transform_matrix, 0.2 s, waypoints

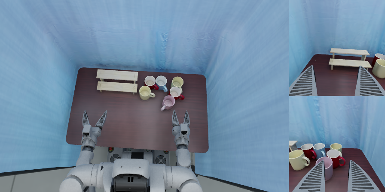R 352 -272 199, 90 -6 -42, -6 -100 3, 67. L 336 260 223, 93 1 -38, 2 -100 3, 119. Camera 67 -41 1412, 31 0 -95, 2 -100 1
right matrix: 0.422 -0.058 0.905 0.352 -0.001 -0.998 -0.064 -0.272 0.906 0.026 -0.422 0.199; gripper: 0.067
left matrix: 0.378 0.017 0.926 0.336 0.031 -0.999 0.006 0.260 0.925 0.027 -0.378 0.223; gripper: 0.119

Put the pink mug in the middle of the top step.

right matrix: 0.454 -0.086 0.887 0.378 -0.021 -0.996 -0.085 -0.266 0.891 0.020 -0.454 0.181; gripper: 0.035
